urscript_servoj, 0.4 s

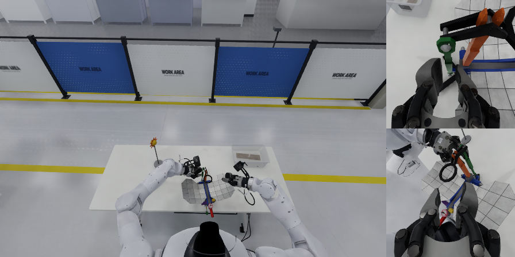R joints -56 -33 69 -112 6 -10 50, 447 -136 350, 40 84 -36, 71 -53 -46, 36. L joints 14 -60 -15 -66 30 -44 -20, 544 4 235, 18 -84 -52, -98 -19 -2, 21. Camera -101 44 1323, 70 2 -71, 3 -100 0
servoj([-0.9837, -0.5832, 1.2067, -1.9562, 0.1126, -0.1683, 0.8691]) # right
rq_move(178) # right
servoj([0.2417, -1.0517, -0.2562, -1.1533, 0.5251, -0.7624, -0.3451]) # left
rq_move(210) # left

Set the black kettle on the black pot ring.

rq_move(177) # right
servoj([0.2334, -0.9983, -0.2595, -1.1996, 0.4988, -0.7751, -0.3609]) # left
rq_move(209) # left
